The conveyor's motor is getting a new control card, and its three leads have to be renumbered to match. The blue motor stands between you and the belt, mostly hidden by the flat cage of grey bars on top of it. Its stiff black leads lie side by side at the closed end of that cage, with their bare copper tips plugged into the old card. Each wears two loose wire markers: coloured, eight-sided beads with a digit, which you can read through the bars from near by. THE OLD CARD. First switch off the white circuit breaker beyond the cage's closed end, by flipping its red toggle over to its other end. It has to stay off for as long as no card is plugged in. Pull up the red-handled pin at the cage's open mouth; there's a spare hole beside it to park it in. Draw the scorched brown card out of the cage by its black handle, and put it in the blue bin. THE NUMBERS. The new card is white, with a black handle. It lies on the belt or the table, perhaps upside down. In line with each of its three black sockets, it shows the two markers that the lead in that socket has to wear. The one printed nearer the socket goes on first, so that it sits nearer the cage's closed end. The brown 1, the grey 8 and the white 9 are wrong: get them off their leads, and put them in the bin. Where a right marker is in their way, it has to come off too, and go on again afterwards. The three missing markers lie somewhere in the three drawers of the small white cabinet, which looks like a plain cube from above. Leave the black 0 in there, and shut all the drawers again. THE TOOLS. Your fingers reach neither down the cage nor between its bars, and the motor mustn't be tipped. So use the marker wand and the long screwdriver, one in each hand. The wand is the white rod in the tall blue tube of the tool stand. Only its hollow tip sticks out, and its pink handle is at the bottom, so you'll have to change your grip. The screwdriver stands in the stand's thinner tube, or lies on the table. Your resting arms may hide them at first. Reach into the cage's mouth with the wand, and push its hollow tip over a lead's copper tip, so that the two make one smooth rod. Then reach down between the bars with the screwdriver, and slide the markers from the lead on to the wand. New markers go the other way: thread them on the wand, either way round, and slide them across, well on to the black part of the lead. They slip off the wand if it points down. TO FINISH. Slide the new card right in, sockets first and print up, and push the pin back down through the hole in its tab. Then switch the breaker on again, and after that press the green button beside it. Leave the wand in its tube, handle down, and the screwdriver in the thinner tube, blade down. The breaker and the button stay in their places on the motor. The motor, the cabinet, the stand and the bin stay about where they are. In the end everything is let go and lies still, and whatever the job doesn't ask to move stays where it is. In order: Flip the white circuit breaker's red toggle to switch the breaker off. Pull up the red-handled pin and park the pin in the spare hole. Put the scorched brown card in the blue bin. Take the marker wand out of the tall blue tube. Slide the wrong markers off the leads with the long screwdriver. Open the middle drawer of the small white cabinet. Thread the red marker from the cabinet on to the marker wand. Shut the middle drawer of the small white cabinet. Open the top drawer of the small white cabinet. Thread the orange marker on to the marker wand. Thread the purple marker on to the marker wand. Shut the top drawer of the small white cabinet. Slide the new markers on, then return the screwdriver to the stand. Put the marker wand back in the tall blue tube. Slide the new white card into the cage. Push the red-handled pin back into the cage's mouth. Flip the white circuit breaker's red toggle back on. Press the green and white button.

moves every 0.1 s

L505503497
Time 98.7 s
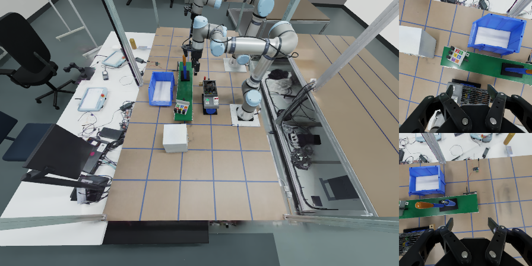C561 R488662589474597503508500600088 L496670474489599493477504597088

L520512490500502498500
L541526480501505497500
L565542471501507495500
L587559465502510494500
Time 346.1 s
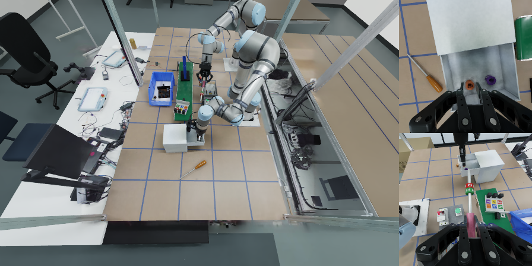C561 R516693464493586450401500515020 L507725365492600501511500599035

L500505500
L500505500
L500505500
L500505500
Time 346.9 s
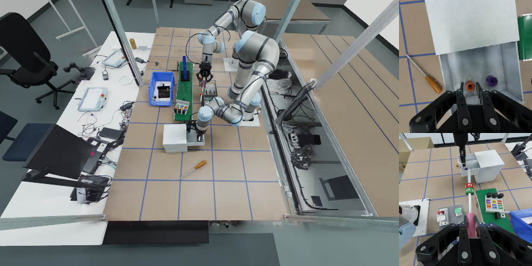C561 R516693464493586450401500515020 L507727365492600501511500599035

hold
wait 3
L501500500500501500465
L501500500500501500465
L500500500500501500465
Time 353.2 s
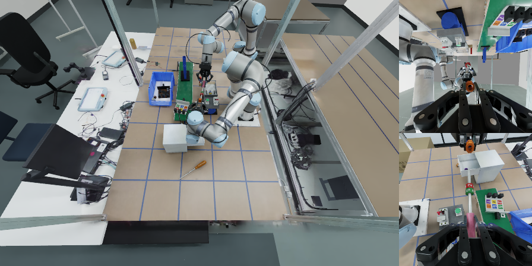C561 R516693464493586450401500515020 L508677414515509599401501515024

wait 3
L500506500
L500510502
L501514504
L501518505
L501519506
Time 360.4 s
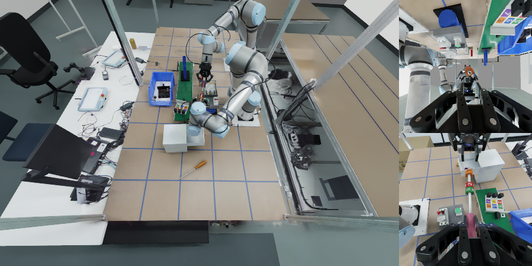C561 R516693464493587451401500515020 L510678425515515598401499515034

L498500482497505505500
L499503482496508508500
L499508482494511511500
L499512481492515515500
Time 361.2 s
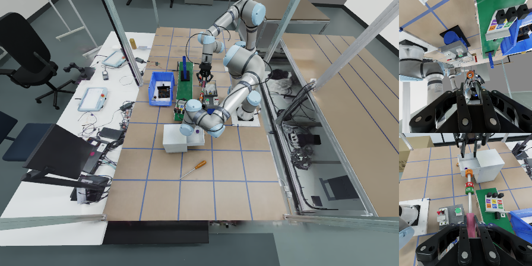C561 R516693464493587451401500515020 L510682417527529592407484533034

L499514484492515514500
L499515483491515515500
L499514486493513513500
L498515485492515515500
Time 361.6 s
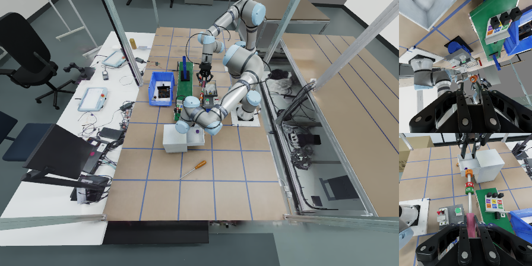C561 R516693464493587451401500515020 L510685413534539586414476545034

L498515484491516516500
L498513486492513514500
L499513484491515515500
L499513483491515516500
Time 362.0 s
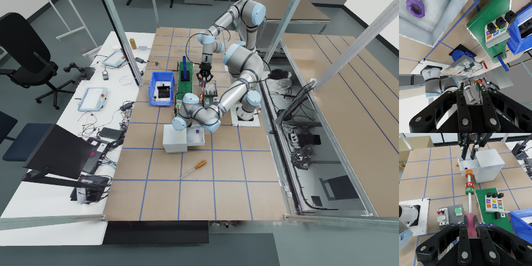C561 R516693464493587451401500515020 L509688410538549578423470557034

L499512486492513514500
L499513485491515515500
L499514484491516516500
L499512486492514513500
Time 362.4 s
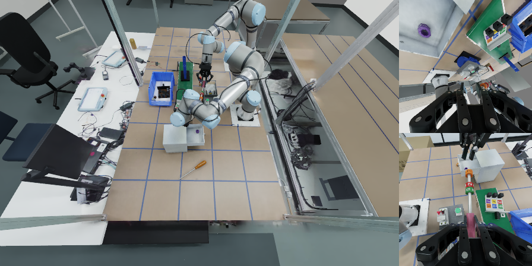C561 R516693464493587451401500515020 L509691406540560569435465568034

L499513485491515515500
L498514484491515516500
L499512486492513513500
L498513485492514515500
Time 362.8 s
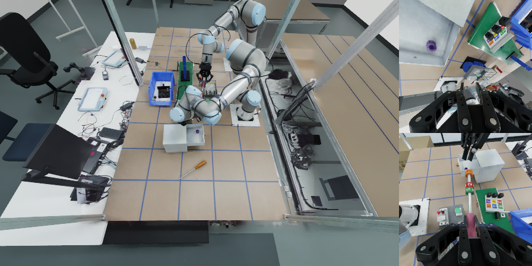C561 R516693464493587451401500515020 L509695403540569560448463577034

L498514484491516516500
L499512486492514513500
L499513485491515515500
L498513484491516516500
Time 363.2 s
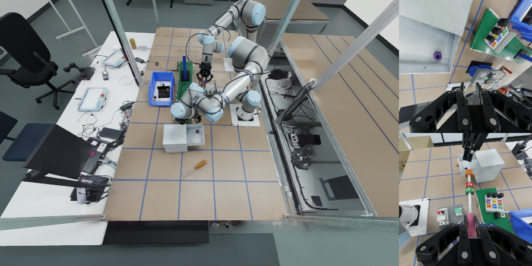C561 R516693464493587451401500515020 L508698399538578550462463585034

L499511486492513513500
L498512485492514515500
L498513484491515515500
L498512487492513513500
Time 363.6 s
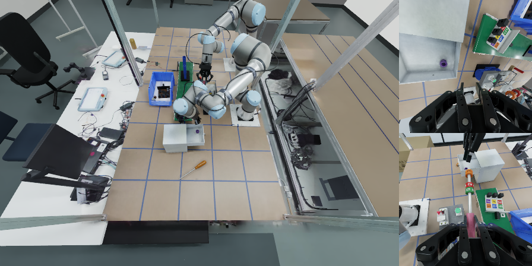C561 R516693464493587451401500515020 L508701395533585540477466591034

L498513485491515515500
L498514484491516516500
L498512486492514514500
L498512485492514514500
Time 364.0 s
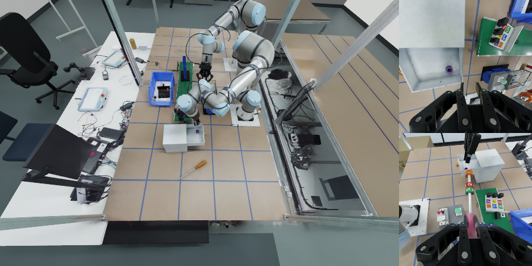C561 R516693464493587451401500515020 L507704392526592530493471595034

L499512485492514514500
L499511486492513513500
L499511486492513513500
L499511487492513513500
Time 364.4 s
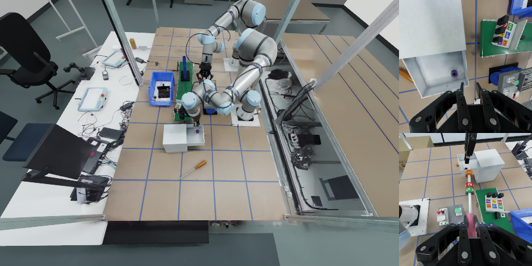C561 R516693464493587451401500515020 L507707389518596522507477597034

L499510487493512512500
L499509488493511511500
L499509489494510510500
L499508490494509509500
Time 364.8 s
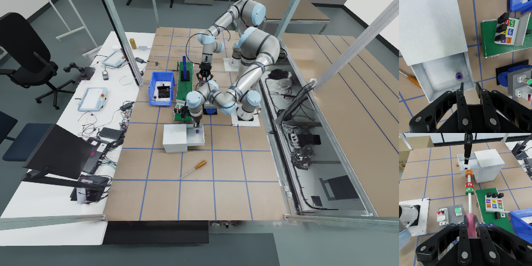C561 R516693464493587451401500515020 L506709386511598515518484597034

L499507491495508509500
L499507492496507508500
L499506493496507507500
L499505494496506506500
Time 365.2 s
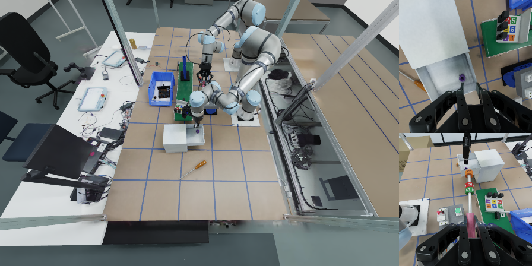C561 R516693464493587451401500515020 L506711384505599510525489596034

L499504495497505505500
L499504495497505505500
L499504495498504505500
L500504495498504504500
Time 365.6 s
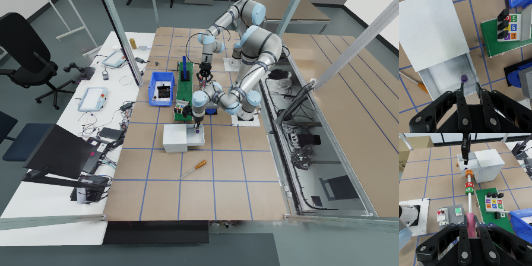C561 R516693464493587451401500515020 L506712383501600508529492595034

L500504496498504504500
L500503496498504504500
L500503496498504503500
L499503496498503503500
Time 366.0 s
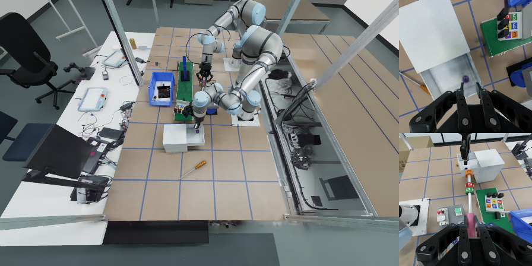C561 R516693464493587451401500515020 L506712382498600506533495594034

L499503496498503503500
L499503496498503503500
L500503496498503504500
L500503496498503504500
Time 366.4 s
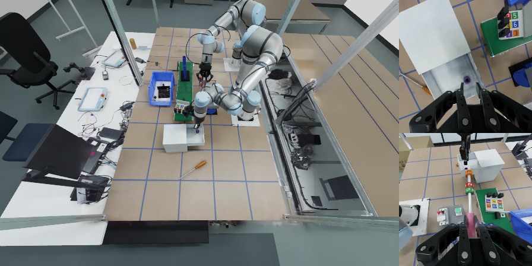C561 R516693464493587451401500515020 L505713381496600504535497594034

L500503496498503504500
L500503497498503503500
L500502498499502502500
hold
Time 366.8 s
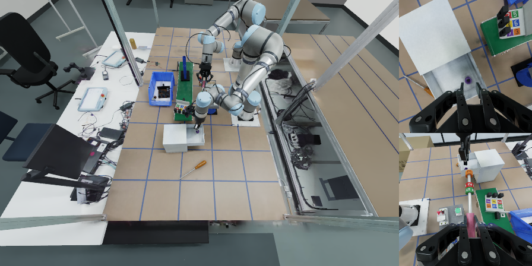C561 R516693464493587451401500515020 L505714381493600503537500593034

hold
hold
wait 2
L500505499
L500510499
